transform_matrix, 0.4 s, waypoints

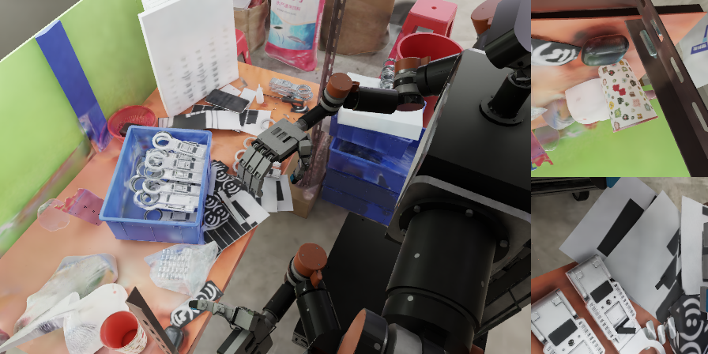R 421 -34 53, -6 12 -99, -80 -61 -2, 89, tips -100 -50 144, -131 -157 145, -103 -174 142, -74 -188 139. L 386 485 148, 94 2 -33, -13 95 -30, 144, tips -105 35 147, -157 204 127, -127 222 126, -95 234 127. Camera 128 617 1039, 28 -53 -80, -88 -47 0
right matrix: 0.603 -0.795 -0.059 0.421 -0.787 -0.606 0.117 -0.034 -0.129 -0.024 -0.991 0.053; gripper: 0.089; thumb: -0.100 -0.050 0.144; index: -0.131 -0.157 0.145; middle: -0.103 -0.174 0.142; ring: -0.074 -0.188 0.139
left matrix: -0.309 -0.128 0.942 0.386 -0.324 0.946 0.023 0.485 -0.894 -0.299 -0.334 0.148; gripper: 0.144; thumb: -0.105 0.035 0.147; index: -0.157 0.204 0.127; middle: -0.127 0.222 0.126; ring: -0.095 0.234 0.127

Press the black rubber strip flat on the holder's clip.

right matrix: 0.633 -0.772 -0.062 0.417 -0.763 -0.636 0.115 -0.023 -0.128 -0.026 -0.991 0.047; gripper: 0.091; thumb: -0.100 -0.052 0.144; ring: -0.073 -0.188 0.139
left index: -0.157 0.205 0.127
